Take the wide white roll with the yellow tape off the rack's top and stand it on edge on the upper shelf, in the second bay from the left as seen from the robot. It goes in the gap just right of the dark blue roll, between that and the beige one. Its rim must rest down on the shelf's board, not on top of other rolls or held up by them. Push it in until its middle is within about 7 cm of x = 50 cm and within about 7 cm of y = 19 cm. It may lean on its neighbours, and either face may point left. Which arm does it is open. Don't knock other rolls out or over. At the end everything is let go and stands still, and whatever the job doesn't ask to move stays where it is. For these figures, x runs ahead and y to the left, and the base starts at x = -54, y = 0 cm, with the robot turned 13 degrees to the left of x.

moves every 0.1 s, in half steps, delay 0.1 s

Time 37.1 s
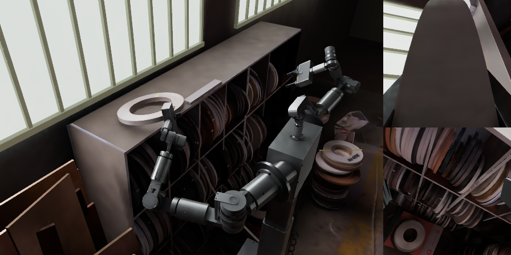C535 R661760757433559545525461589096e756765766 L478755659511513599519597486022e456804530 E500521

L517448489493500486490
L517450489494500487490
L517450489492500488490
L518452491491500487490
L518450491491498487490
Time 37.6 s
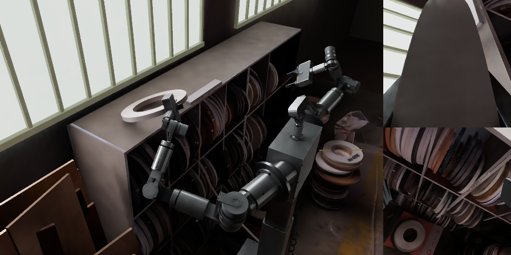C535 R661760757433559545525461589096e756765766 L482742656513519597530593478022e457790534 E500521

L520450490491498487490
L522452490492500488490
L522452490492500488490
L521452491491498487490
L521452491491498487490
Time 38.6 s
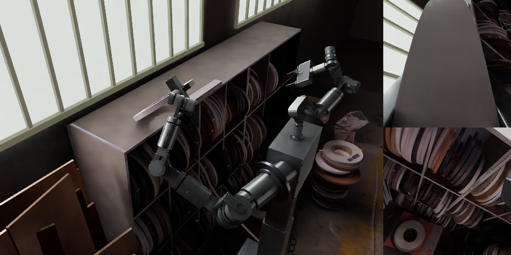C535 R661760757433559545525461589096e756765766 L493718652516533593554576464022e466761541 E500521

L524452501490494485490
L524454504490494485490
L524454508490492485490
L524456511489492483490
L522458512491490482490
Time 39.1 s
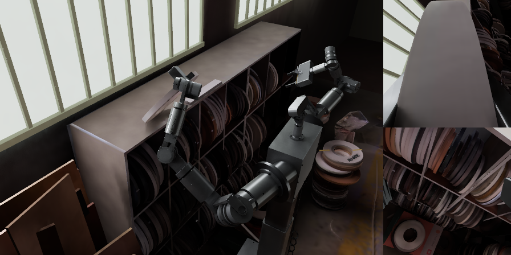C535 R661760757433559545525461589096e756765766 L499706653515540591568562461022e476745545 E500521

L518460517492488484490
L514462517492488484490
L512464518493488486490
L506466520494486487490
L503466519495486489490
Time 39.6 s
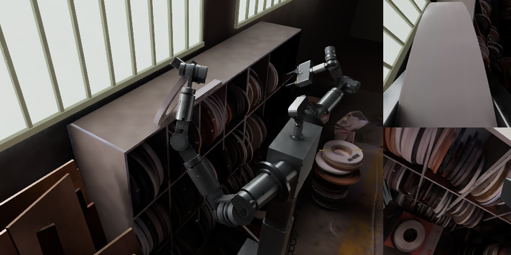C535 R661760757433559545525461589096e756765766 L503696658512545589582546466023e491731550 E500521

L504472517496490491490
L504476514497492492490
L502486506
L503496501
hold
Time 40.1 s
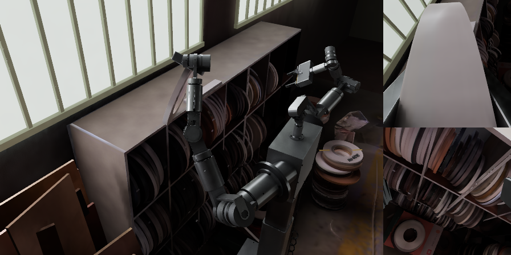C535 R661760757433559545525461589096e756765766 L503691661508546588588538472023e505723553 E500521

hold
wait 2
L508498495501494497490
L520496490498486494490
L523496487497484492490
L521494489497486492490
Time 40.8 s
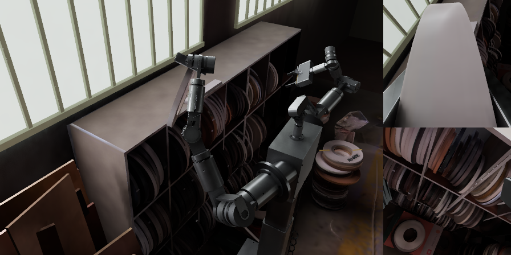C535 R661760757433559545525461589096e756765766 L506690660504547588591534478023e504723552 E500521

L520496490498478489490
L521496491498470487490
L514506496500468486490
L510514501501468487490
L506520501501468487490
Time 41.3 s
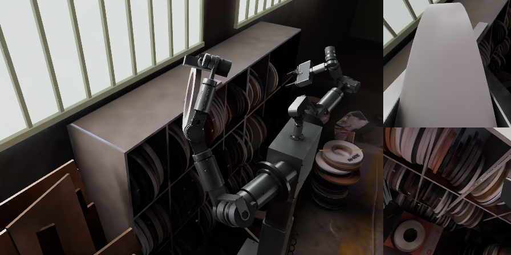C535 R661760757433559545525461589096e756765766 L511691658487549586597522502023e506721551 E500521

L504524499501468487490
L503516501501480494490
L502516499501484494490
L499522496502478492490
L502522496503478493490
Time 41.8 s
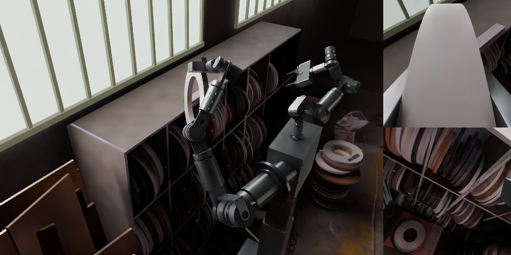C535 R661760757433559545525461589096e756765766 L512696658472550582596513525023e508721551 E500521

L505522492502480496490
L504522488502482496490
L504522488502484496490
L503522486502482496490
L503522486502484496490
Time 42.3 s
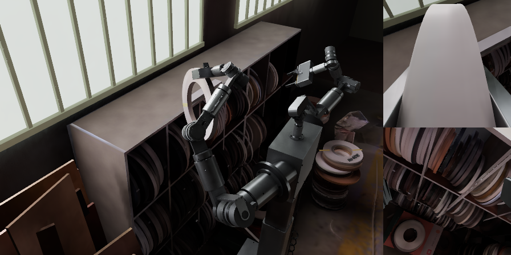C535 R661760757433559545525461589096e756765766 L513703655459550577590508542022e508721552 E500521

L505520485502486496490
L505520485502486496490e501492490
L505520485502486496490e502492489
L503520483503486498490
L502514489502490499490
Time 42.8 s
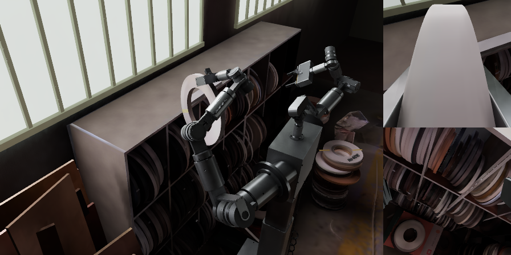C535 R661760757433559545525461589096e756765766 L515709651451550572584504554022e508720551 E500521

L501514490502492499490
L504520488502490499490
L504524488501488497490
L504522488501490497490
L504522488503490498490
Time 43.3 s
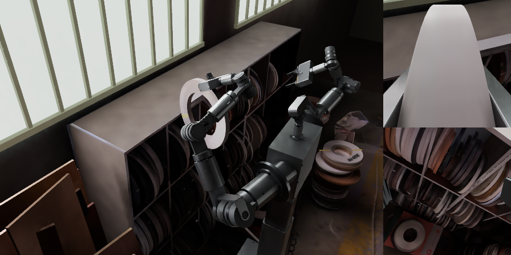C535 R661760757433559545525461589096e756765766 L516714648445550567579502562022e508720551 E500521

L503522486502490499490
L503522486502488499490
L503524491502490499490
L503526493502492499490
L500526493500492500490
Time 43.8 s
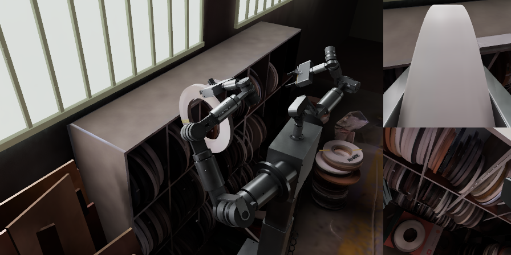C535 R661760757433559545525461589096e756765766 L517721645440550563573501569022e508720552 E500521

L500524493502492499490
L503526493500492500490
L501526494500492500490
L501526494500492500490
L500524493502492499490
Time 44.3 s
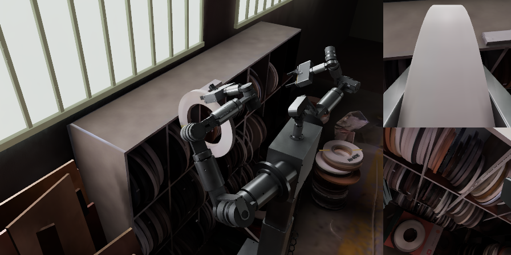C535 R661760757433559545525461589096e756765766 L518728643436550558568501573022e508722554 E500521

L501524494
L499526496502494499490
L499526496500494500490
L501526497500494500490
L499528496
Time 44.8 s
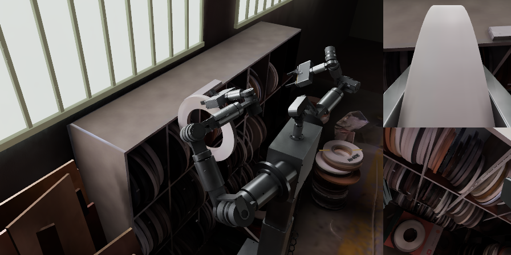C535 R661760757433559545525461589096e756765766 L518735642433550555564501577022e508723555 E500521

L499526496502494499490e499500498
L499526496500494500490e503498501
L501522494501494502490
L498524497
L496526501
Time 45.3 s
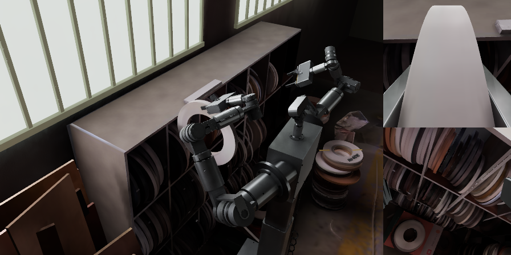C535 R662760757433559545525461589096e756765766 L519743640431549553561501579022e508724557 E500521

L496528501
L496526501
L496526501502498499490
L496526501
L496526501500496500490
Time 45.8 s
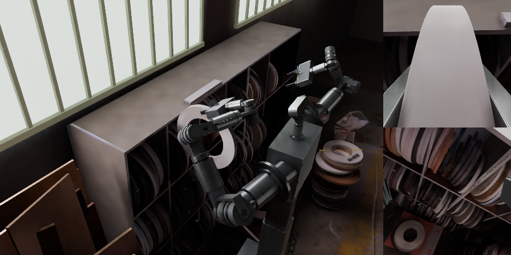C535 R662760757433559545525461589096e756765766 L518750641431549552561501580022e505727558 E500521

L497524499
L497524502
L493524504
L491526504
L491526504
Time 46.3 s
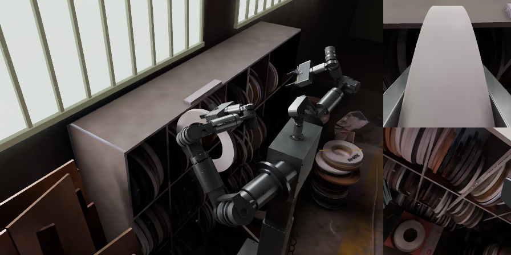C535 R662760757433559545525461589096e756765766 L517757641430549551560501580022e504730560 E500521

L491526504
L493526504
L493526504
L492524503
L491524504
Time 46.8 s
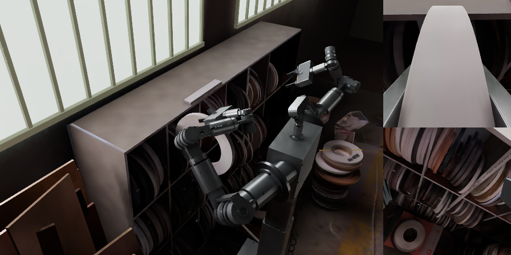C535 R662760757433559545525461589096e756765766 L515764643430549551560501580022e501734562 E500521

L487524506
L487524506
L490524507
L490524507
L487524506e488528515
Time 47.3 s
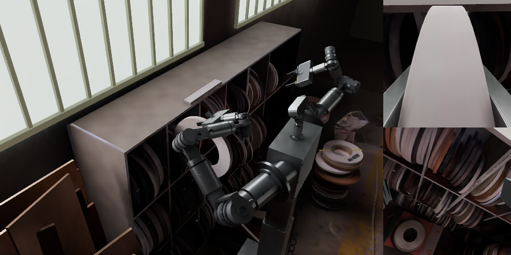C535 R662760757433559545525461589096e756765766 L513771644430549551560501580022e498738564 E500521

L487522506e488530515
L490524507
L488522508
L487520509
L484520508
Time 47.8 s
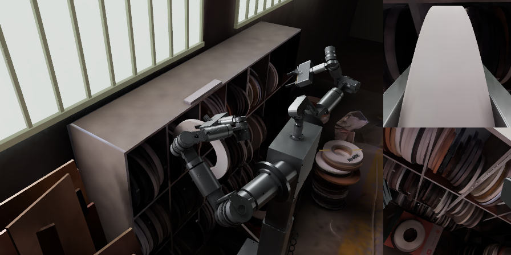C535 R662760757433559545525461589096e756765766 L510777646430549551560501580022e495744566 E500521

L484520508
L485522510e489530512
L485522510e487534513
L485522510
L484520508
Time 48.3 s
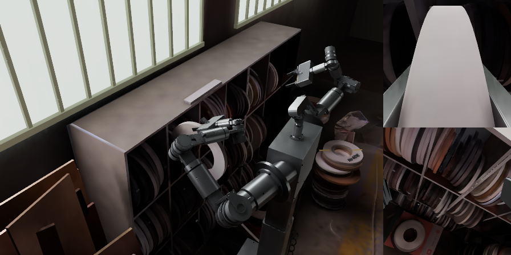C535 R662760757433559545525461589096e756765766 L506783649430549551560501580022e492750568 E500521

L484518508
L483518511
L482518512
L481518510e488530508
L482518509e489534509
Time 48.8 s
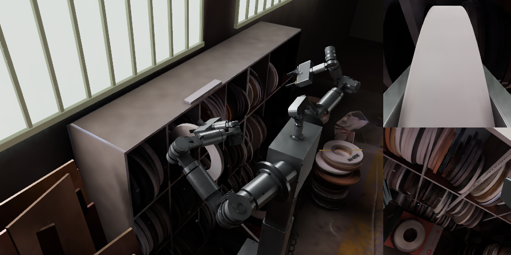C535 R662760757433559545525461589096e756765766 L502788652430549551560501580022e490754568 E500521

L483520511
L482518512
L482516509
L482516509
L482516512
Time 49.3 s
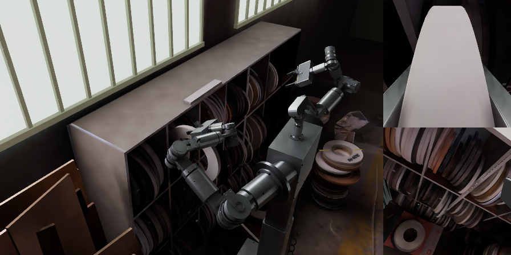C535 R662760757433559545525461589096e756765766 L498793655430550551560501580022e487760569 E500521

L480514513e492528505
L479514511e492530505
L479518511
L479516511
L480514513
